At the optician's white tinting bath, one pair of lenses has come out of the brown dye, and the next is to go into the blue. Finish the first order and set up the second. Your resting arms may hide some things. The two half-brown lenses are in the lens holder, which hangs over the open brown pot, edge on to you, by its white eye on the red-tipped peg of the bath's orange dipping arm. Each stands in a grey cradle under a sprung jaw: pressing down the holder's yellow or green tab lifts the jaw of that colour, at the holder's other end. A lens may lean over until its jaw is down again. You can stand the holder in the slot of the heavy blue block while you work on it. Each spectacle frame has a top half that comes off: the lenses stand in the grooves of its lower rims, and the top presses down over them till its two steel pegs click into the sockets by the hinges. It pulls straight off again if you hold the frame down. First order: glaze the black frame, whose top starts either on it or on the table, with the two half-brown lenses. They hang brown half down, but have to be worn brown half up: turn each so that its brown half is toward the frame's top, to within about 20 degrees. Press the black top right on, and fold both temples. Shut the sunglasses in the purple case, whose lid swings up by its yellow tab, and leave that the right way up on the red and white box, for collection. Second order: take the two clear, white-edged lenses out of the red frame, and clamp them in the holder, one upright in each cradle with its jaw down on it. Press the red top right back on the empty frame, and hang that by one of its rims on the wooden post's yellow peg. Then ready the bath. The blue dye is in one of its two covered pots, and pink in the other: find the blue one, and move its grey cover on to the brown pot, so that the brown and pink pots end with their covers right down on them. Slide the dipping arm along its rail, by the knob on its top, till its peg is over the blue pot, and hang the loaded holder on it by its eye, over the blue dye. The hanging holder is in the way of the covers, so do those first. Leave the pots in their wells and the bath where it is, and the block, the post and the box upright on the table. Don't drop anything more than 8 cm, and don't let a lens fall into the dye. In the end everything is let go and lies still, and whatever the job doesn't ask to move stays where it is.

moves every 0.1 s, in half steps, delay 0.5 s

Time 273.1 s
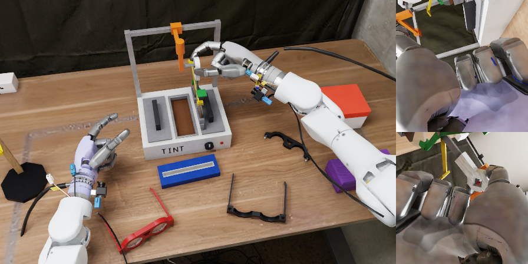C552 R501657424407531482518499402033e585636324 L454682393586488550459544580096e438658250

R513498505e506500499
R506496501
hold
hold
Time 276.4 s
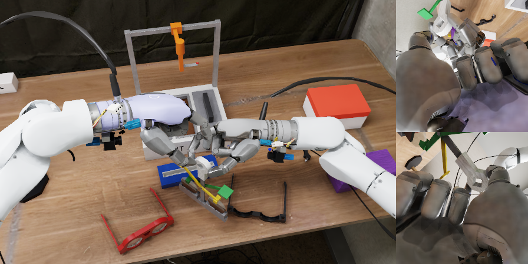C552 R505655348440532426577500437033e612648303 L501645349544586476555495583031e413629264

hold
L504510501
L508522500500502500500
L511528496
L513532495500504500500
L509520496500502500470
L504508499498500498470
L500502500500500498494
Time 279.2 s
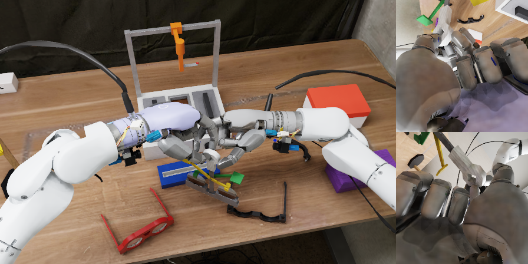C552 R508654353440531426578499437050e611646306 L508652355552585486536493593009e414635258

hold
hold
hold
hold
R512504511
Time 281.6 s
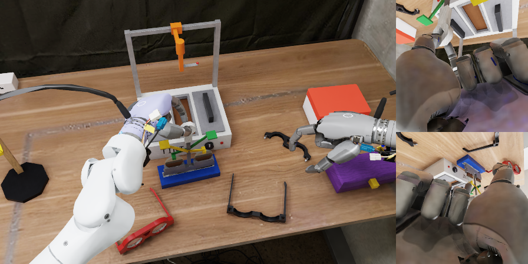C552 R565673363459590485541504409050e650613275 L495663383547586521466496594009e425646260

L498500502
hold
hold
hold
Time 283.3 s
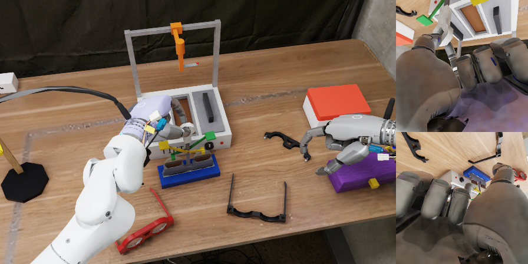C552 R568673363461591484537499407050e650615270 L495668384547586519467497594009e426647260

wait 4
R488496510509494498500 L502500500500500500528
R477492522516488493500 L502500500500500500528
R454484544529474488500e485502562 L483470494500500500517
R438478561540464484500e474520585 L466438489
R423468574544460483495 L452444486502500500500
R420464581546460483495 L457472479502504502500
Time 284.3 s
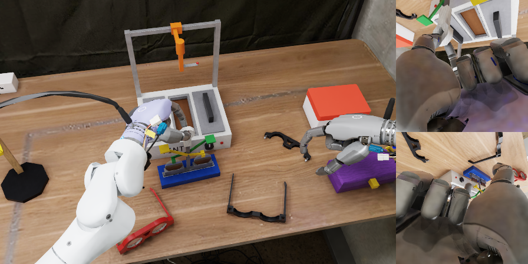C552 R568673364462591485538500408050e650616271 L495670384547586519467497594011e426647259

R416472581549456482500e429558606 L439492451499508504500
R414478580548456483500 L418488432499512506500
R416490581548458485495 L399490426498512508500
R420504579548460483495 L399494424499512506500
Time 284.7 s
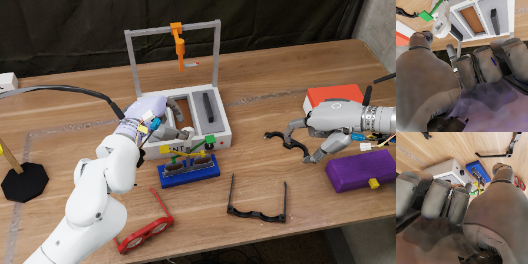C552 R558670374474597501559517421050e644619286 L490662382548586518468497595030e421644255

R419522573546460483500 L398508422499512506500
R418534571544458485500 L396522421496512507500
R418550569542458482495 L398540422494510507500
R418562569545458481495 L398548422496510507500e510496431
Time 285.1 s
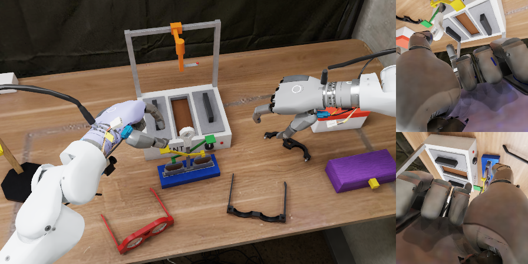C552 R544669387483595525580528448046e633627303 L480660371548587514476498597031e413636245

R420568563542458482500 L402556422494510507500e516510444
R424576560541460480500 L404556429495510505500
R448560544530472484500 L427540450497506504500
R468540528519480490500 L448528467500502502500
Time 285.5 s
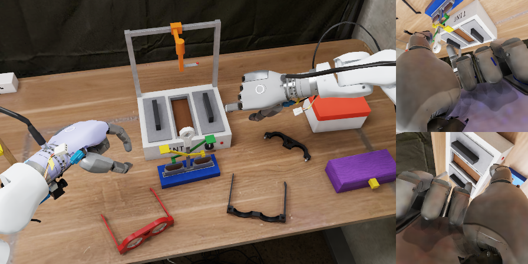C552 R529676403484584552594528484040e616628318 L462661355546588508487498599031e407624227

R490520518509492496500 L475514485
R499508506 L488508498
hold
hold
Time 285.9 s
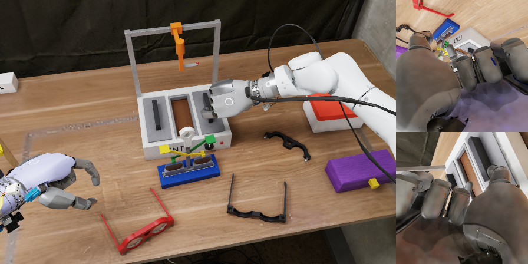C552 R513689417476567570597516518037e601625328 L445670341543590502497500600031e409624217

hold
hold
hold
hold
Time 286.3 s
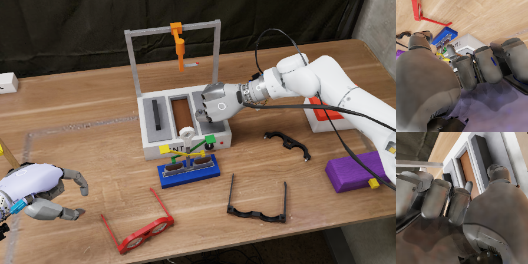C552 R510692419474563573596512524037e594624330 L440673337542591501497500600031e409624215

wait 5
R500506508
R499514514
R496524528501500496500
R494528538
R497522534500502498500
R505516527
R507510516501504496465
R500500500500500500465
R500500500500500500492
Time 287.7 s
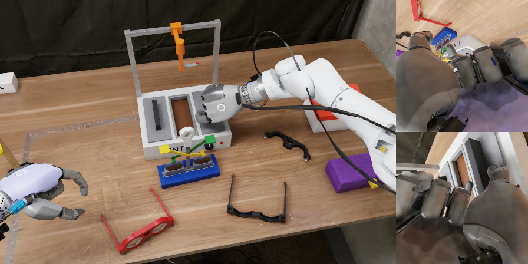C552 R510697423474564573596511525037e588623332 L440673338542591502497500600031e409624215

R502502500500500498492
R502502500500500498492
hold
hold
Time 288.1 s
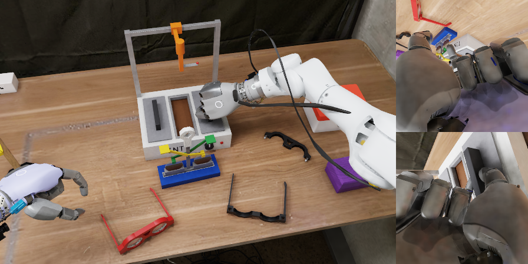C552 R509698426474563573596511524012e579620333 L440673338542591502497500600031e409624215

R502490498
R505480497
R500458498
R494442499
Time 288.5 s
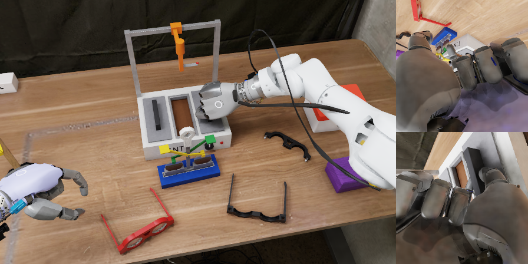C552 R509698427474563573596511524012e580620333 L440673338542591502497500600031e409624215

R492456500
R493474505
R497490504
R500492502
R500492502
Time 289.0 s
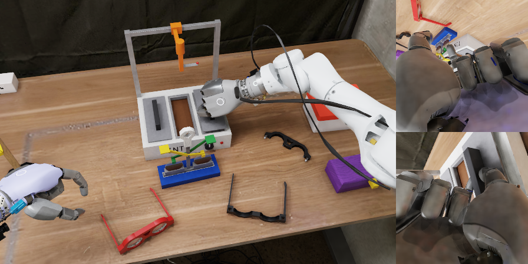C552 R510694426476564573597510524012e584620333 L440673338542591502497500600031e409624215

R497492504e495490505
R497494504e495490505
R503498505
hold
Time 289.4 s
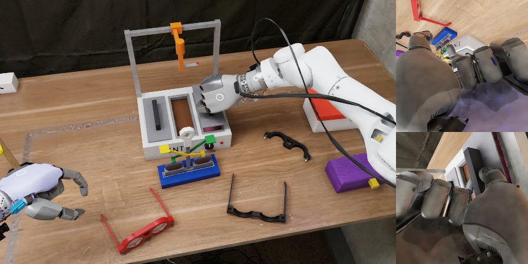C552 R510691426475564573596510524012e586619334 L440673338542591502497500600031e409624215

hold
hold
hold
hold
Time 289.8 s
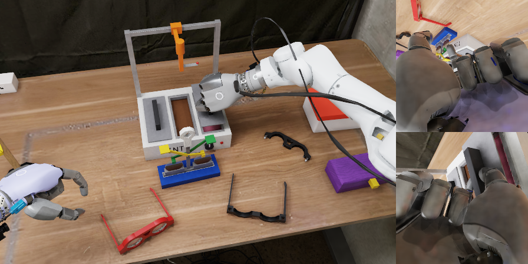C552 R509690426475563573596511524012e587618334 L440673338542591502497500600031e409624215

hold
R500512502
R500524502502500502492
R496532497502502502492
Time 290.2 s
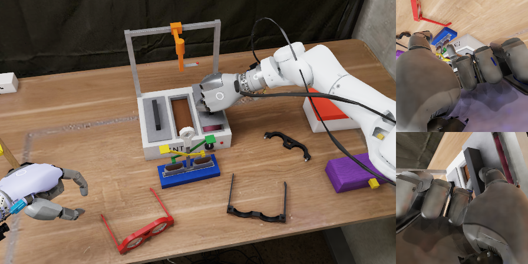C552 R509690426475563573596511524012e587618334 L440673338542591502497500600031e409624215

R497538493
R497538493
R495534493
R499524494500500500524
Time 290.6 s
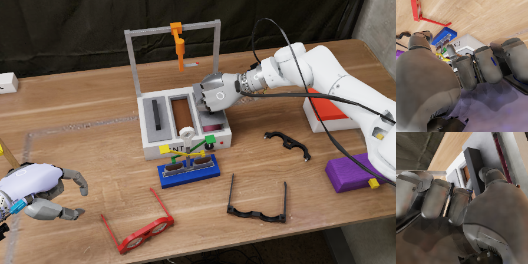C552 R510691427474562574596511524012e586619334 L440673338542591502497500600031e409624215

R499512494500500500524
R499510494500500500516
R499506496
R499506496
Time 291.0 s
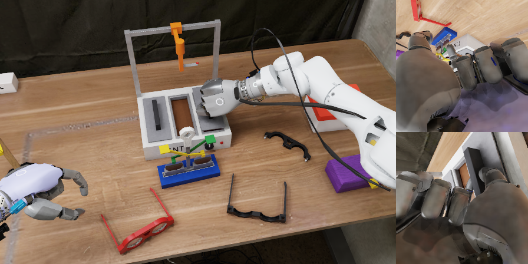C552 R510696427475562575597512523012e583620333 L440673338542591502497500600031e409624215

R499506496
R497506495
R505484475
R514464454
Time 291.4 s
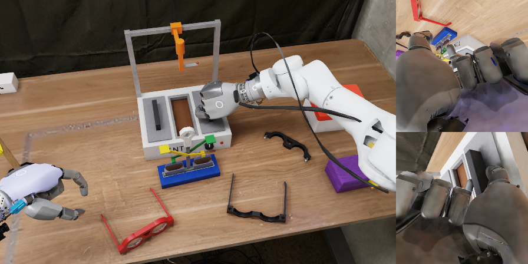C552 R510698427475561575597512523030e583621333 L440673338542591502497500600031e409624215

R512472464
R496490481e523492499
R495500495e503490505
R505502503
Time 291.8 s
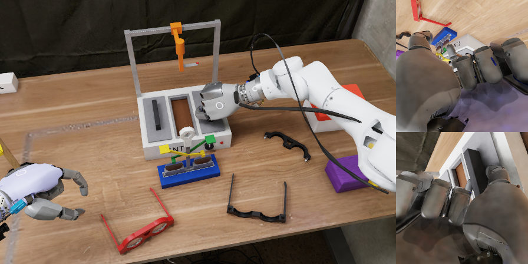C552 R510698426475562575597512523030e584622333 L440673338542591502497500600031e409624215

R503498505
R503498505
hold
hold
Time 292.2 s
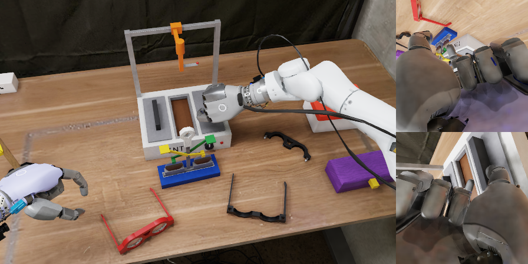C552 R511694420474562574596513523030e596623330 L440673338542591502497500600031e409624215

hold
R506494499493506503500 L507504516503506507500
R511488496484512507500 L514508531508512512500
R520474492471524512500 L532514564517528524500
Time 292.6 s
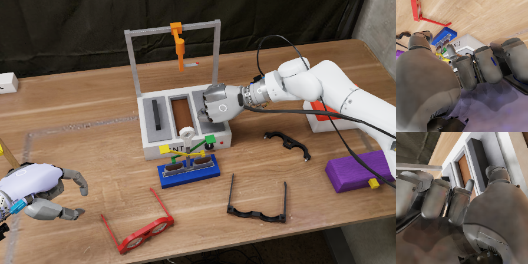C552 R511694421475561575597512523030e596622331 L440673338542591502497500600031e409624217

R527466487460536516500 L544522591526538534500
R534460485453540519500 L549522606529542537500e504538628
R534460483451540520500 L552518613531542537500e521552633
R535460487453540521500 L559512620532542535500
R537462487453542521500 L559510620531542537500
R540462484448544522500 L557510620531542537500
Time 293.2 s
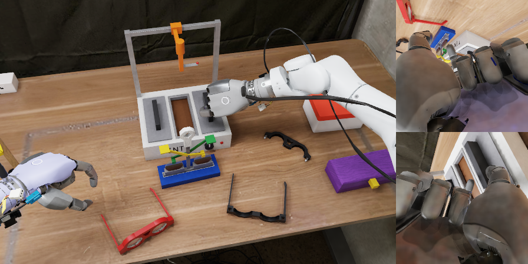C552 R514690420480571567598521507030e598622330 L444676347531595505510491599031e407624226

R543462480446546524500 L556512616531542537500
R546464477448544522500 L556514616531542537500
R549470471451542520500 L556516612529542537500
R552478464455540519500 L553518607527540536500
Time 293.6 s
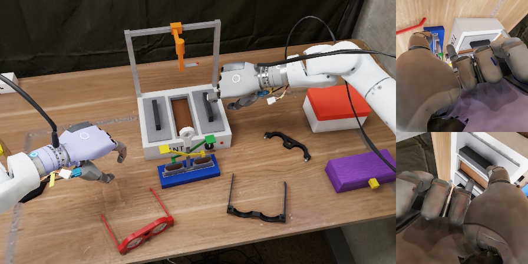C552 R520681416485589544590531470030e602623329 L453683368507598520543479588031e411631252

R550484457460536516500 L551518607527540538500
R549492449465528513500e561528433 L537516579521530529500
R550492445471524512500e563518433 L526510552514518519500
R553500440476520507500 L505506524506506509500
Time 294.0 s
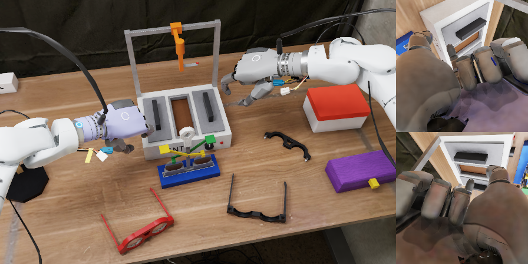C552 R529671412477597510566523429030e609630321 L465688393489589545576478562031e423629280

R551506433480516506500 L501502506
R551512429487512505500 L498500500
R554516425489508504500
R563522411494504501500
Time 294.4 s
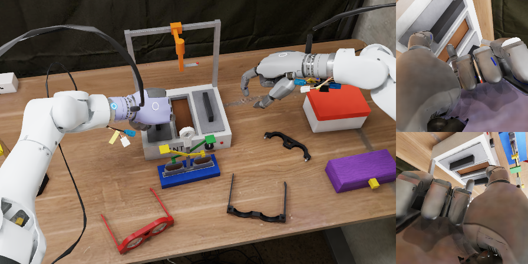C552 R538667404467594493548510413030e618636311 L473691409484578560590486542031e433623296

R572526400
R575530393
R577532393
R560526418
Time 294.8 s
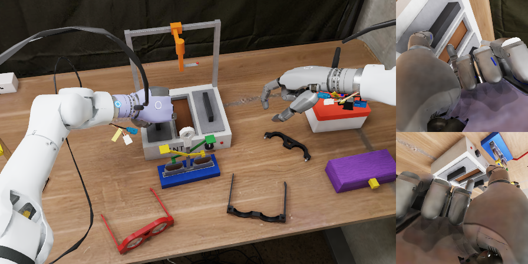C552 R548667392461591485539501408030e629638296 L473692411483577562591488540031e435621298

R540518443e520486441
R518506471e512490472
R507504487
R499500496
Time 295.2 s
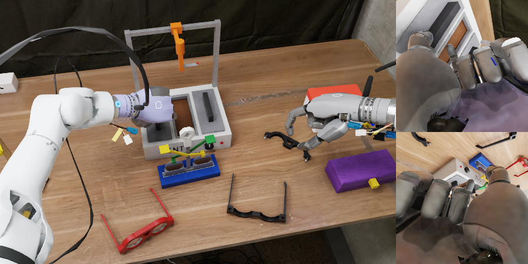C552 R561670373461591484538500407030e639636278 L473692411483577562591488540031e435621298

hold
hold
hold
hold
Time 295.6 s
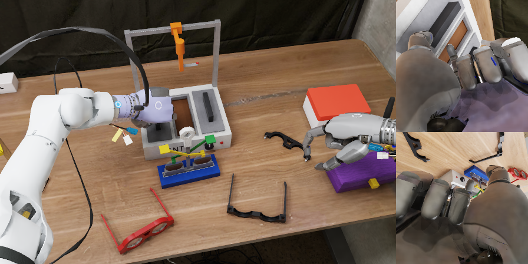C552 R568673364461591484537500407030e643634267 L473692411483577562591488540031e435621298

hold
L499506506
L498512512
L497520524
L497526534
L496522528
L496514522
L497504514500498502467
L499498506499498504467e513492507
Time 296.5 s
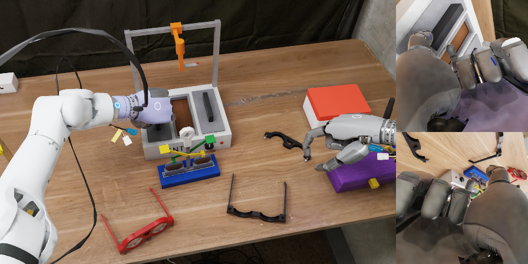C552 R568673364461591484537500407030e643634267 L473694412483577561591488540031e438621300

L497496504502500502491e494500499
L500498502502500500491
L500500502500502500491
Le507494504
